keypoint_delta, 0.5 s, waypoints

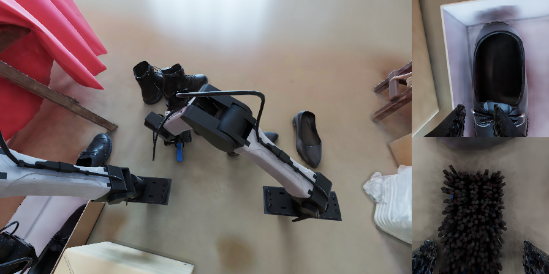R -151 703 356, -2 92 39, 99 -3 12, 71. L -518 564 -91, 1 95 -33, -93 13 36, 25. Camera 719, -4 89 45, 100 4 0

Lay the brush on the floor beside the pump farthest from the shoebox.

R496503508536496507454500498 L501490502499500497508498497
